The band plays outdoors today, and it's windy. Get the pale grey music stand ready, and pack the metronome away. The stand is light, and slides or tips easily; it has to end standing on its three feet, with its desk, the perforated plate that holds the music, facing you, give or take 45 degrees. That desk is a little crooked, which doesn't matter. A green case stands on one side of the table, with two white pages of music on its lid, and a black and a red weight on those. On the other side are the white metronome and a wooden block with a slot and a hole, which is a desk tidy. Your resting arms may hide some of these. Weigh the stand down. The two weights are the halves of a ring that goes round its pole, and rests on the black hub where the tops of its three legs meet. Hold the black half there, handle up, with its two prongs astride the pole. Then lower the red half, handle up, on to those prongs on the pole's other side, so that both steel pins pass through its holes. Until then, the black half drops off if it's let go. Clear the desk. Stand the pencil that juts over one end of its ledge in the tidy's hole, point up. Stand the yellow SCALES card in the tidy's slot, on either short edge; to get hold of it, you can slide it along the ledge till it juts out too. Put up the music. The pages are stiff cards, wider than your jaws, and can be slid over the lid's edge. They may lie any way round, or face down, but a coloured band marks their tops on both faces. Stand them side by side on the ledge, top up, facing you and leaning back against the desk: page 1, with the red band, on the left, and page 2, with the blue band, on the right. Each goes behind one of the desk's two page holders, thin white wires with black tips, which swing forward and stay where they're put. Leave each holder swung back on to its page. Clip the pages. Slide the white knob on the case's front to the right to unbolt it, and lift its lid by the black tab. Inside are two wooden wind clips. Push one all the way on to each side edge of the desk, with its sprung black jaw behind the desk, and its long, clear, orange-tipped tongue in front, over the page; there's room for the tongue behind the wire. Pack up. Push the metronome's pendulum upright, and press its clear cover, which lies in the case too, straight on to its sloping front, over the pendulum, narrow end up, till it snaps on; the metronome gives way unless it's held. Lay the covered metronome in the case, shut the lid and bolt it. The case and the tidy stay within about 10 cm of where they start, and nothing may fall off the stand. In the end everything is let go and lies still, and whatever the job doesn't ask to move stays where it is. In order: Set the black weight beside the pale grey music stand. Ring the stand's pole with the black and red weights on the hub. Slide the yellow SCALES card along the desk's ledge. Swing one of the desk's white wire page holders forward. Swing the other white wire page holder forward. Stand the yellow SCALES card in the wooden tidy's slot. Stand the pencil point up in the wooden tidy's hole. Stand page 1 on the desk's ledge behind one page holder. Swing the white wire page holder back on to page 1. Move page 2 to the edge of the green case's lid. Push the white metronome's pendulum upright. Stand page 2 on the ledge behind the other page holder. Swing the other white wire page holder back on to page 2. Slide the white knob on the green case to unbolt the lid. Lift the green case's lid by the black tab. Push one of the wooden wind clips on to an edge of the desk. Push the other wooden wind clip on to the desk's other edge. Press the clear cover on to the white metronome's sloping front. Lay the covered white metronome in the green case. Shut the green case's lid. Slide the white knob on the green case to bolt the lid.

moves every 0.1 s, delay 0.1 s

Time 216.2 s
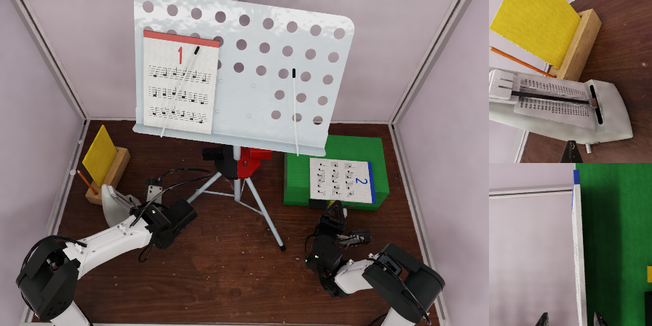C558 R571742367540501592495600502035 L424744362440550563574564520000

R497509503496501496500 L499498501
R497508503496500496500
R497506502497500497500
R497505502497500497500
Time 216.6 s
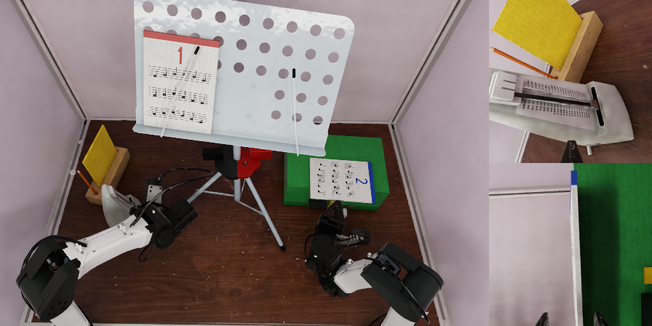C558 R571742367540501591496600500035 L424744363440549563574564521000

R497505502497500497500
R498505505497501497500
R499505508497502498500
R499505508498502498500
R500506506497502498500
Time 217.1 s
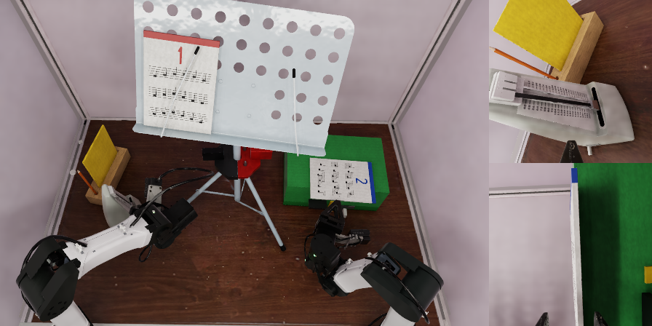C558 R570742368541501591496600500035 L424744363440549563574564521000

R502507508497501497500
R504505512497501497500
R506504519498501497500
R506505524498499497500
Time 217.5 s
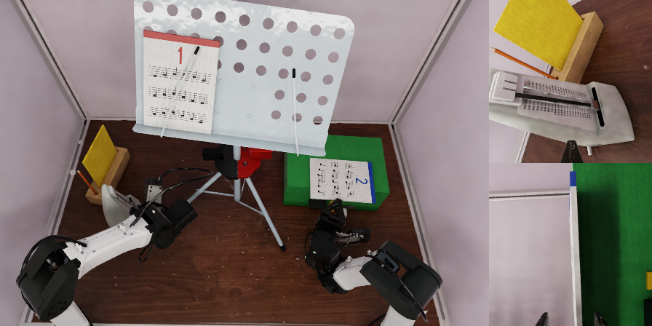C558 R572743369543501590496600500035 L424744363440549563574564521000

R503505524497498497500
R501504522498496497500
R496502516498496497500
R494504511497496497500
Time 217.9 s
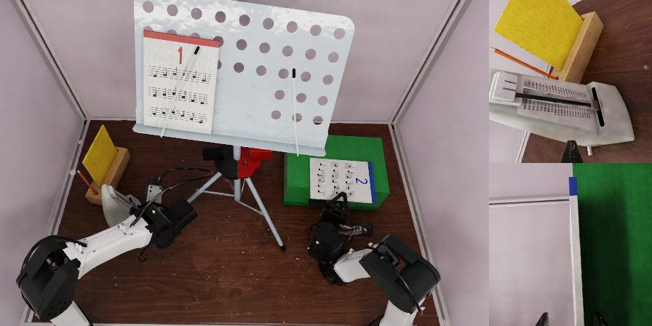C558 R576743375545501589496600501035 L424744363440549563574564521000

R493504507497496497465
R494503506498497497465
R494503506497497497481
R495504506497497497500
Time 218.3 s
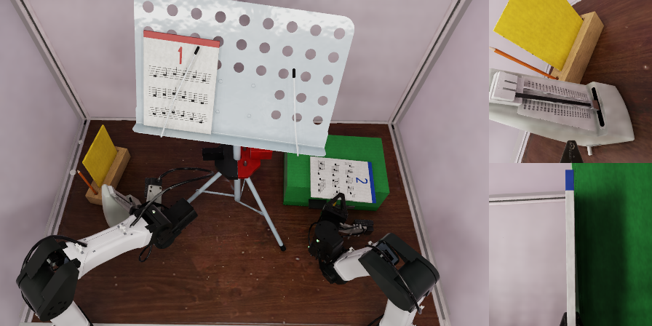C558 R575743376544501590496600501005 L424744363440549563574564521000

R495504506497497497500
R495504506497497497500
R494495504497497497497
R494487503497497497497
R494479501497497497497
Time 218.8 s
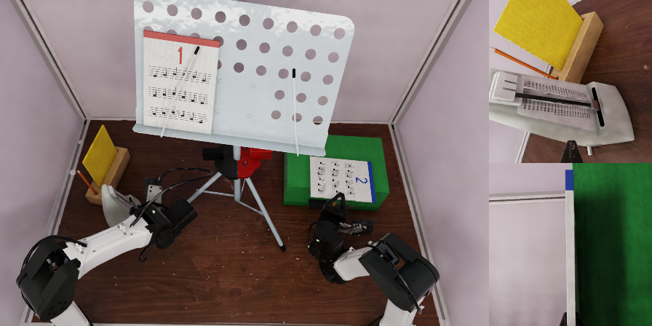C558 R575743376544502590496600500005 L424744363440549563574564521000

R494471500499498498497
R495477500
R494488501498499498497
R496498500497499497497
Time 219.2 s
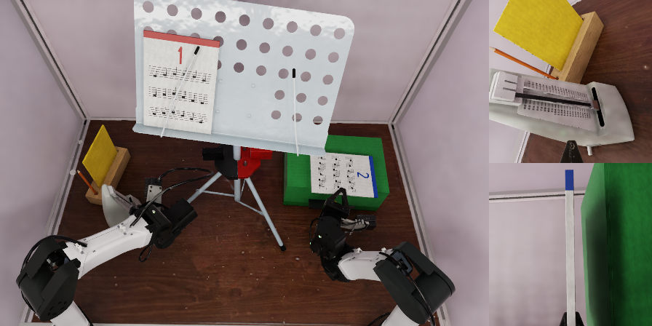C558 R575736376543501590496600501005 L424744363440549563574564521000

R496499500497499497497
R496497501
R496496501
R496494501
